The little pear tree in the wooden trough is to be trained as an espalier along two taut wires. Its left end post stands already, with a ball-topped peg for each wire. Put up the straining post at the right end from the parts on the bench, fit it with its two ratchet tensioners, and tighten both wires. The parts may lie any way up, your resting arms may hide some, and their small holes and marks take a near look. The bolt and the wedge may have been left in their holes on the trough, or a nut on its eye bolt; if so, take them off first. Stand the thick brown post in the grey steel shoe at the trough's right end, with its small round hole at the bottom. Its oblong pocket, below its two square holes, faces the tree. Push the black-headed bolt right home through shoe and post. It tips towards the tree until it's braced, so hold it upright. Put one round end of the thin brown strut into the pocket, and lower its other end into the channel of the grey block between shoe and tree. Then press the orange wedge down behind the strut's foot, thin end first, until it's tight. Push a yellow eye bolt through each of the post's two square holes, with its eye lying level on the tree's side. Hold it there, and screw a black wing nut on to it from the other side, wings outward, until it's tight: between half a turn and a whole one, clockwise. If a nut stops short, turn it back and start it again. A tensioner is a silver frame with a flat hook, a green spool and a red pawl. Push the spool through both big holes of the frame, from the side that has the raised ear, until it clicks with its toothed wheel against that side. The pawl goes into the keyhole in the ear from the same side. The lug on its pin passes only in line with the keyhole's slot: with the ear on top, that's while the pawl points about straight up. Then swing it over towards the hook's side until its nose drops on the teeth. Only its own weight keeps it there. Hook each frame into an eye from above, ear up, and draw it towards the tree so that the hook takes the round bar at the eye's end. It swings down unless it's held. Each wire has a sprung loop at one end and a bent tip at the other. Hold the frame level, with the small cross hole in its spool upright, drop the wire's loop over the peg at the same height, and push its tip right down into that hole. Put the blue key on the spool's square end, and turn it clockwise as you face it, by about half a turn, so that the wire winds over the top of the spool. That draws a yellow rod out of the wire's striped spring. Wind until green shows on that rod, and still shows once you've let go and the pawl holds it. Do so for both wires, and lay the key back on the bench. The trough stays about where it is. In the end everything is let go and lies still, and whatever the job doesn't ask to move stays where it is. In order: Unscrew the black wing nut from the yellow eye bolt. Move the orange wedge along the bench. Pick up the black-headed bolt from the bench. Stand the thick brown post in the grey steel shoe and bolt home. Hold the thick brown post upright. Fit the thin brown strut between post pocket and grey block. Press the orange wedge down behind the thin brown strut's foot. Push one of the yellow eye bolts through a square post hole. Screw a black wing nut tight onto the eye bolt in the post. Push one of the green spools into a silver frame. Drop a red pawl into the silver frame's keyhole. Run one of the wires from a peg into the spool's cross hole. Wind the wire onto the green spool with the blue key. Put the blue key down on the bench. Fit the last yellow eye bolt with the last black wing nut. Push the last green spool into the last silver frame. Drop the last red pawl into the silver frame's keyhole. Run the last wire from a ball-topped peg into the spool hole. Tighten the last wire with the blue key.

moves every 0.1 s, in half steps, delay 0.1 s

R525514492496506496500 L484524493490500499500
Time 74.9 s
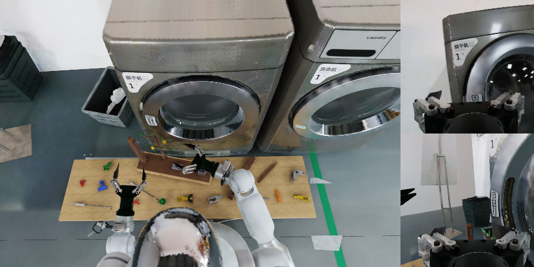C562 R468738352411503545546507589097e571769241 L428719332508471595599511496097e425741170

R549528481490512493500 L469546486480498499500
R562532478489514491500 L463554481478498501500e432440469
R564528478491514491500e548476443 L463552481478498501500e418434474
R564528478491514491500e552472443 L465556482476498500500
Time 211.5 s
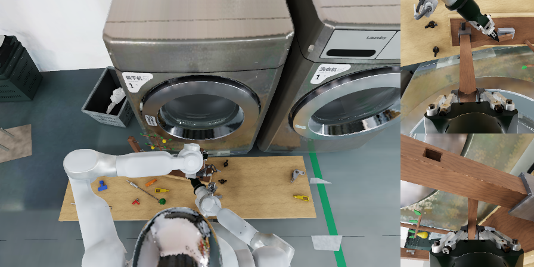C562 R470819369451530582541591491014e573768250 L495764362512587548402503519030e399684315

R514500503501502492490 L506502498500500502490e518464507
R512498505500502494490 L504504500500500504490
R512498505
R510496505
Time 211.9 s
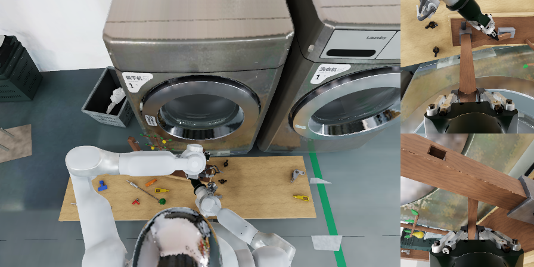C562 R471820369453532582544589491014e574768251 L496764362511587549402501520030e401681316

R510498505
R510500505
R510500505
R508498505
R508500505
R510500505
R510500505
R508500505
R508500505
R510500505
R510500505
R510502505500500496490
R512504503501500492490
R512504503499502492490
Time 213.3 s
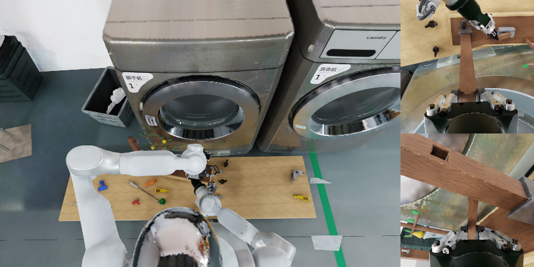C562 R471820369453533582546588491014e574767251 L496764363511587549402501519030e401681316

R512504503499502492490
R512504505501502492490
R512504505501502492490
R512504503499502492490
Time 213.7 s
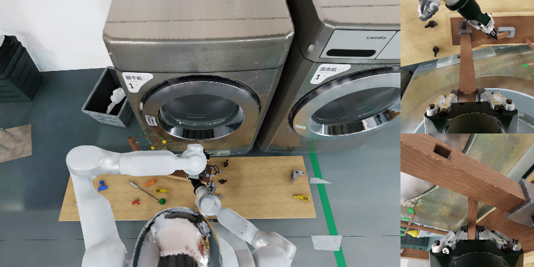C562 R471821368455536581550586490014e574767252 L496764363511587549402501519030e401681316

R512504503499500492490
R512506503501500492490
R512506503501502492490
R510506503498502494490
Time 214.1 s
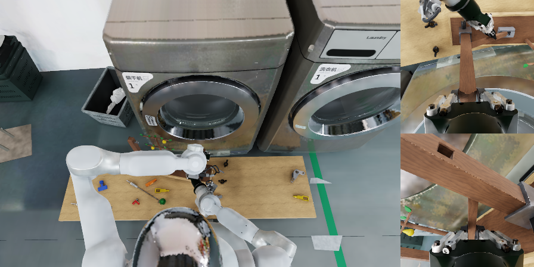C562 R472822368456539581554583489014e575767253 L496764363511587549402501519030e401681316

R510504503498502494490
R508502503
R508500503
R508500503
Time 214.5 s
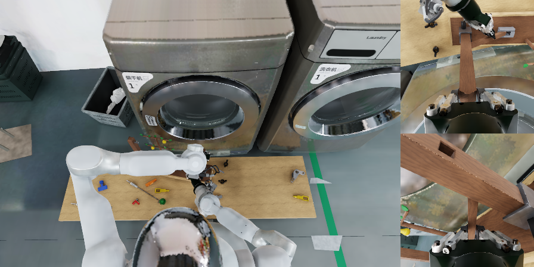C562 R473823368458541581557582488014e575767253 L496764363511587549402501519030e401681316

R506500502
R506500502
R508500503
R506500502
R506500502
R508500503 L500500500500500500520
R508500503 L500500500500500500520
R506500502 L500500500500500500517
R506500502 L502496500500500500505
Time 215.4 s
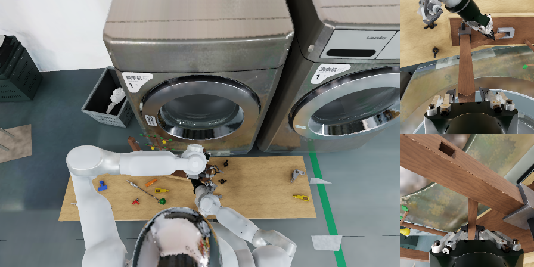C562 R473823368458541581557582488014e575767253 L496765362510587548402501519046e401681316

R506500502 L502496500
R506500502 L502496502
R506500502 L502496502
R506500502
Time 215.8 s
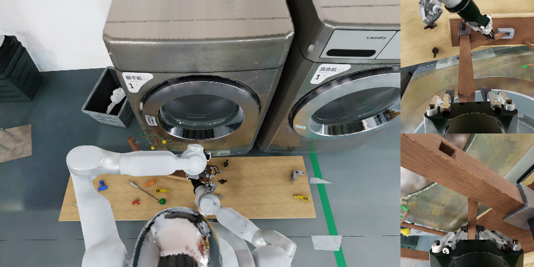C562 R473823368458541581557582488014e575767253 L496765362510587548402501519048e401681316

R506500502
R506500502
R506500502
R506500502
R506500502
R506500502
R506500502
R506500502 L497480488
R506500502 L496462474
R506500502 L497458458
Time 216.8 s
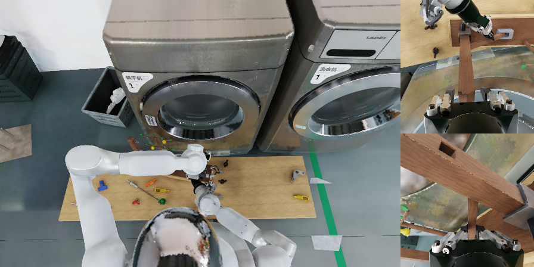C562 R473823368458541581557582488014e575767253 L496761360510587548402501519048e401678316

R506500502 L498468446e493454491
R506500502 L492486437498498496500e491456489
R506500502 L486500439498496494500
R506500502 L474524446491490489500
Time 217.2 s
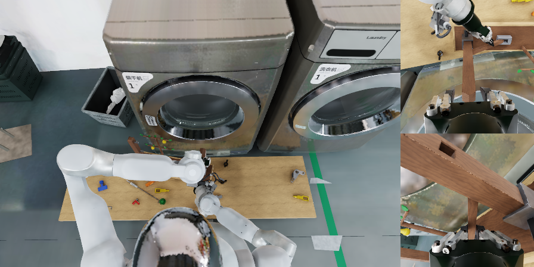C562 R473823368458541581557582488014e575767253 L494756349512587548401504517048e397673314

R506500502 L467534460487484485500
R506500502 L457542479485478481496e444512470
R506500502 L455546489483476479500e438516462
R506500502 L448546499483474479495
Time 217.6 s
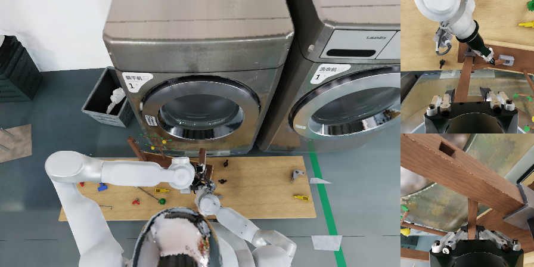C562 R473823368458541581557582488014e575767253 L487764344517589541402519501046e387677308

R506500502 L450550495483474479500
R506500502 L450550495483474479500
R506500502 L450548495482474477500
R506500502 L448548497482472477500
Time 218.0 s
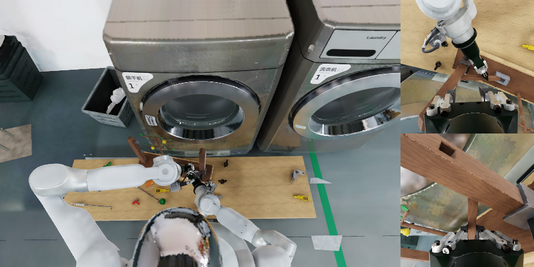C562 R473823368458541581557582488014e575767253 L479772344525590535407532483043e375683299

R506500502 L448548499483472479500
R506500502 L450548499483474479500
R506500502 L448548500484474477500
R506500502 L448548500483472479495e460534437
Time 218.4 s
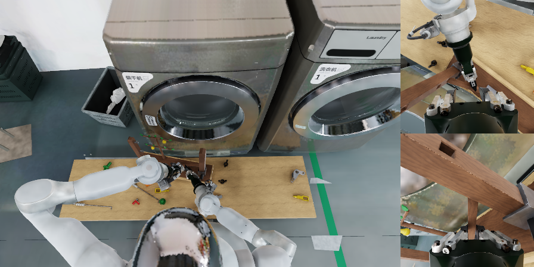C562 R473823368458541581557582488014e575767253 L468783343536589529421545459043e364690285

R506500502 L446548500481472479495e468530442
R506500502 L450546501484474477495
R506500502 L444548504483472479500
R506500502 L446548498483474479500
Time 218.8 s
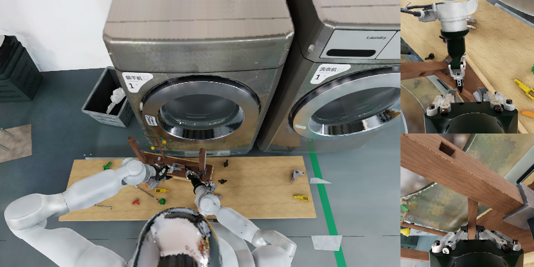C562 R473823368458541581557582488014e575767253 L459792343546585525439551439038e358695274

R506500502 L446548500483474479500
R506500502 L444550498481472479500
R506500502 L444552500483472479500
R506500502 L442554500483474481500
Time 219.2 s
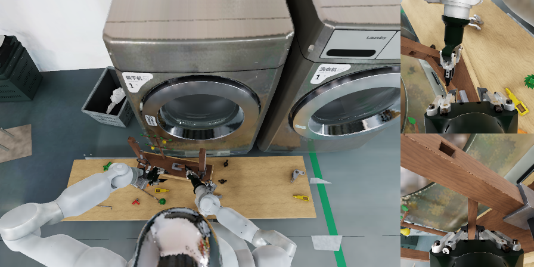C562 R473823368458541581557582488014e575767253 L449800343555579525461551423038e355697267

R506500502 L442554498481474481500
R506500502 L442552500483472479500
R506500502 L440554498483472481500e497522480
R506500502 L440554496481474481500
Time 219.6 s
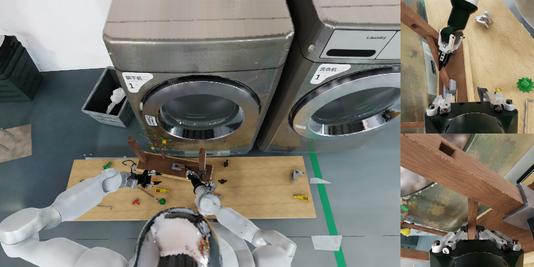C562 R473823368458541581557582488014e575767253 L440810343563573526485545412038e354700264

R506500502 L442550500483474479500
R506500502 L440552502483474481500
R506500502 L442554498481474481500
R506500502 L444554498483474481500
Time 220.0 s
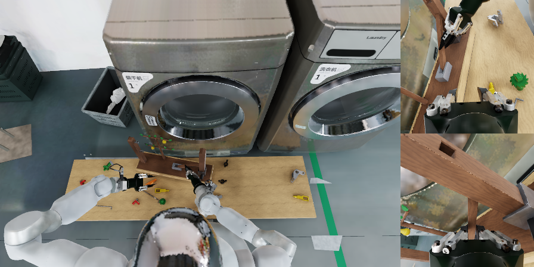C562 R473823368458541581557582488014e575767253 L430818344570564531509534407038e355705263

R506500502 L442556494483474481500
R506500502 L442556494481474481500
R506500502 L440556494481474481500
R506500502 L446550494483476483500e515550493
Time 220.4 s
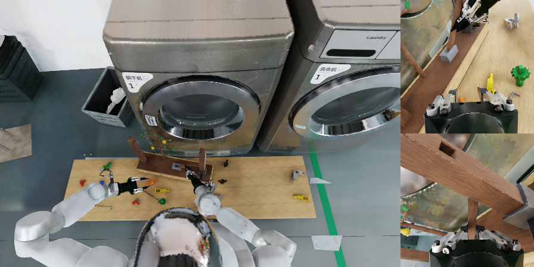C562 R473823368458541581557582488014e575767253 L421826344574557536529521407038e357711264

R506500502 L452546493487482487500e515548489
R506500502 L462532501491484487500
R506500502 L476520500494490494500
R506500502 L480518497494494496500
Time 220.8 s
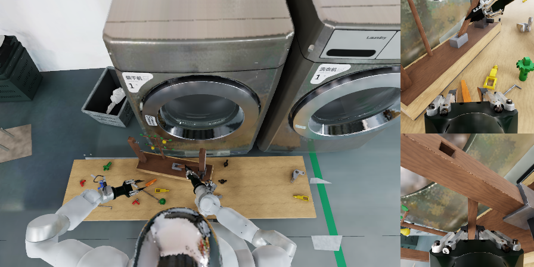C562 R473823368458541581557582488014e575767253 L414833343575553541543509410038e360719263

R506500502 L484516497494492494500
R506500502 L482520497494492496500e507526486
R506500502 L484516495494494496500e507526482
R506500502 L486512499496494496500
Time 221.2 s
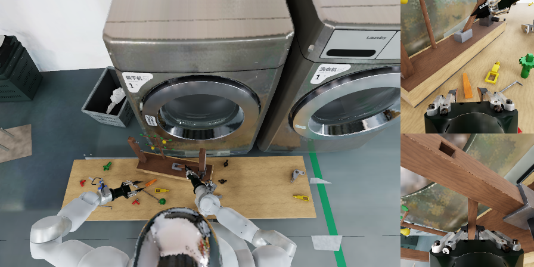C562 R473823368458541581557582488014e575767253 L411836343575551543548504412038e362723262

R506500502 L490510497
R506500502 L490510495496496498500
R506500502 L490510497496494494500
R506500502 L490512495496496496500e509522489
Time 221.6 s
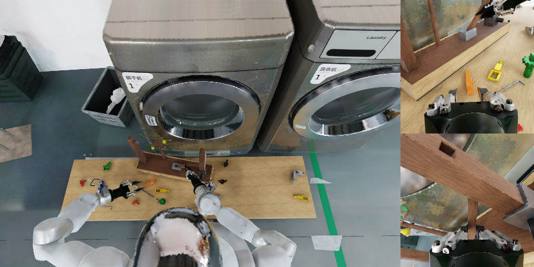C562 R473823368458541581557582488014e575767253 L409837344575549545551501414038e363725261

R506500502 L492510495e505514488
R506500502 L494502500
R506500502
R506500502 L500502496
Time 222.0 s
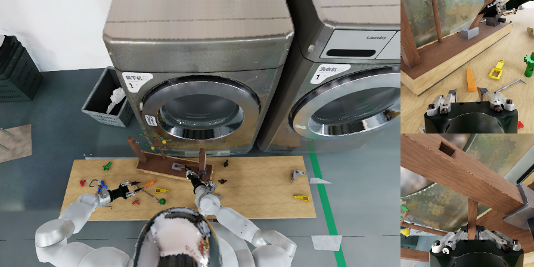C562 R473823368458541581557582488014e575767253 L408838344575549545552500415038e364728260

R506500502 L500502496
R506500502 L500502496
R506500502 L500502496
R506500502
R506500502
R506500502
R506500502 L510508501500496500500
R506500502 L520514503500492500500
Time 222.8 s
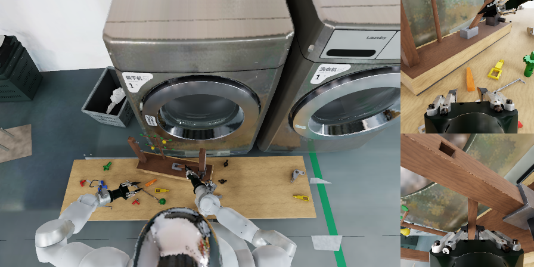C562 R473823368458541581557582488014e575767253 L408839344574549546553500415038e364728260

R506500502 L526514504500494500500
R506500502 L526512506500496498500
R506500502 L520508505e507516490
R506500502 L514508505e507518488
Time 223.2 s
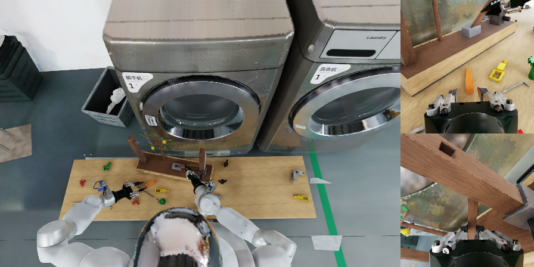C562 R473823368458541581557582488014e575767253 L413842344573549548556499417038e365730260

R506500502 L509506511
R506500502 L509506511
R506500502 L508508507
R506500502 L505506508
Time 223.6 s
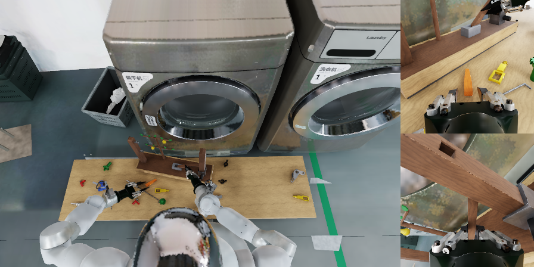C562 R473823368458541581557582488014e575767253 L415843345573549549556499417038e366732259

R506500502 L507504511
R506500502 L503502508500498502463e503508492
R506500502 L500500504500498502463e501506490
R506500502 L500496502500498498475
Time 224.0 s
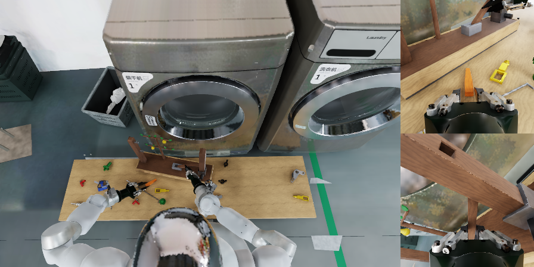C562 R473823368458541581557582488014e575767253 L416844346572550549556499417020e367733259

R506500502 L498498502500500500485
R506500502 L498500502502500500485
R506500502 L498500504502500500485
R506500502
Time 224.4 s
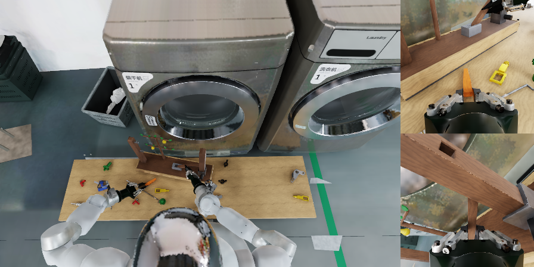C562 R473823368458541581557582488014e575767253 L415844346572549549556499417015e366733258

R506500502
R506500502
R506500502
R506500502
R506500502
R506500502
R506500502
R506500502 L502478500502502502490
R506500502 L506456502502504504490
R506500502 L512448505505512510490
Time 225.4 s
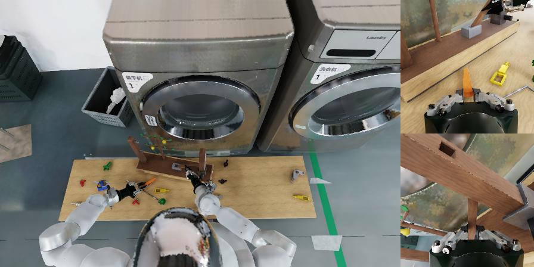C562 R473823368458541581557582488014e575767253 L415841347572550549556501417015e365732258

R506500502 L522452505509518513490
R506500502 L528458508513520517490e484474493
R506500502 L526466508515524521490e486478493
R506500502 L527464512517524519490
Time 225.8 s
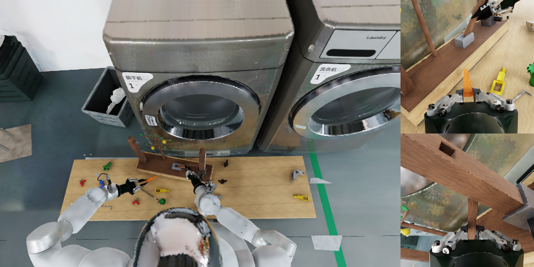C562 R473823368458541581557582488014e575767253 L419832348571556542541515410015e360724257

R506500502 L525466516517524521490
R506500502 L525470512515524521490
R506500502 L527470510515526521490
R506500502 L526474508515526521490
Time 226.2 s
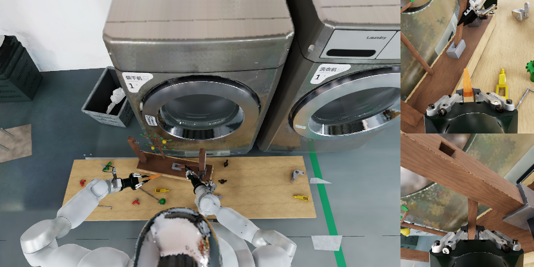C562 R473823368458541581557582488014e575767253 L424826351569563536520531407015e359720258

R506500502 L525472512517524521490
R506500502 L525476510517524521490
R506500502 L525476510515524521490
R506500502 L525478510514524523490
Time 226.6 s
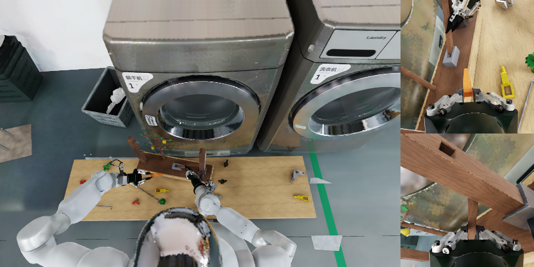C562 R473823368458541581557582488014e575767253 L428822353564570531497543410015e358717260

R506500502 L525478510514526523490
R506500502 L528478508515526521490
R506500502 L527480510515526521490
R506500502 L530482508515526521490
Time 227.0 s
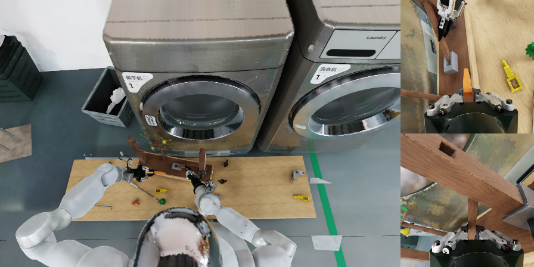C562 R473823368458541581557582488014e575767253 L432818356557578528473550418015e359715264

R506500502 L527482510515526521490
R506500502 L528484508515526521490
R506500502 L527486510517524521490e509508513
R506500502 L528488508515524521490e509510513
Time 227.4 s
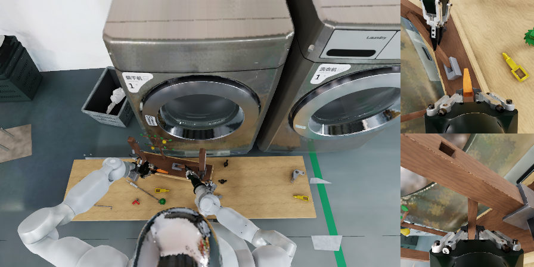C562 R473823368458541581557582488014e575767253 L436815358549583528453552429015e360714267

R506500502 L530486508515526521490
R506500502 L527486512517526521490
R506500502 L527488510515526521490
R506500502 L528492506515526521490
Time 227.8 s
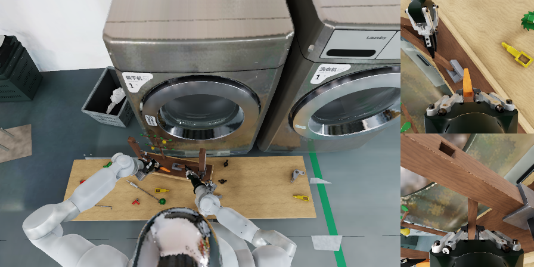C562 R473823368458541581557582488014e575767253 L441813361539587529430549448015e362716271

R506500502 L530490508515526521490
R506500502 L528494506514526523490
R506500502 L527492510515526521490
R506500502 L528494506515526521490
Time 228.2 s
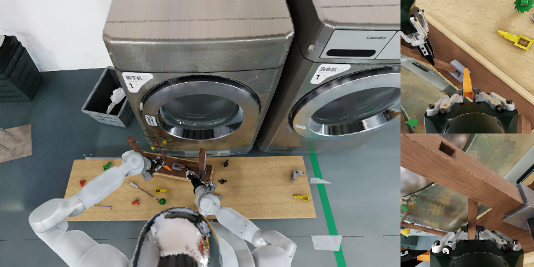C562 R473823368458541581557582488014e575767253 L445811364530590532414540468015e365716277

R506500502 L526496508514524523490
R506500502 L528498506515526521490
R506500502 L528498508515526521490
R506500502 L524500508514526523490
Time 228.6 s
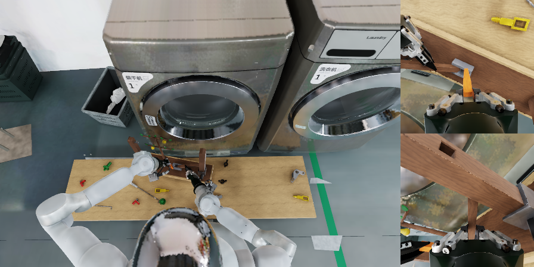C562 R473823368458541581557582488014e575767253 L449810367521590538405527488015e369717282

R506500502 L528500506515526521490e521514519
R506498502 L524502506513522519490e519516515
R506498502 L522506501509518517490
R506500502 L518506503509516513490
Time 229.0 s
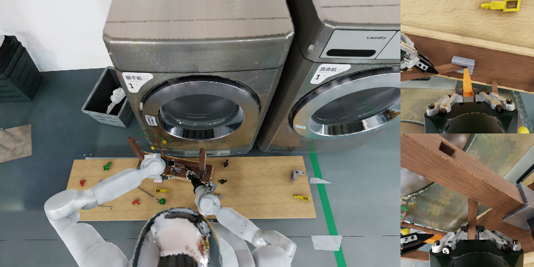C562 R473823368458541581557582488014e575767253 L454810369514589544401513506015e372719286

R506500502 L514506503509516513490
R506500502 L512506501507514513490
R506498502 L514504501505512508490
R506498502 L508504503504508506490
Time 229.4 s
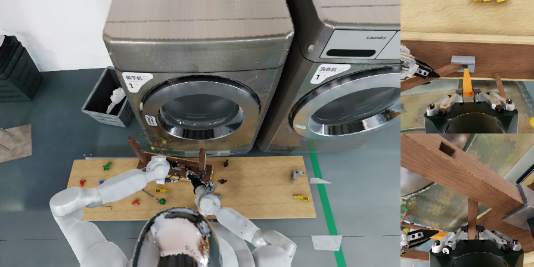C562 R473823368458541581557582488014e575767253 L456811370512587548401504516015e375720288

R506500502 L506506500504506506490
R506500502 L504504500502504504490
R506500502
R506498502
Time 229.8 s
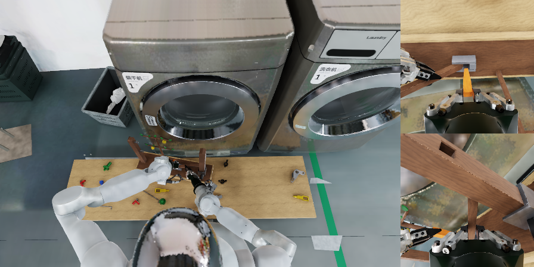C562 R473823368458541581557582488014e575767253 L457812370511587549402501519015e376720289

R506498502
R506500502
R506500502
R506500502
R506498502
R506498502 L498504498502500500490
R506500502 L498506498
R506500502 L498510494502500500490
R506500502 L498508498
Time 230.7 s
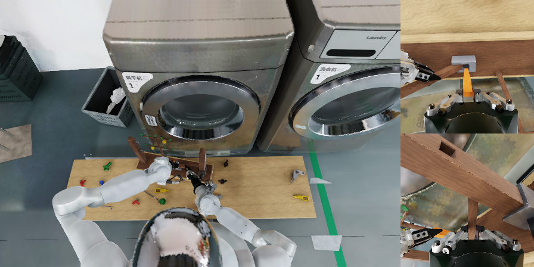C562 R473823368458541581557581488014e575767253 L457812370510586550402501519015e376721289

R506498502 L498510496
R506498502 L498508498
R506500502 L498510498
R506500502 L498510500
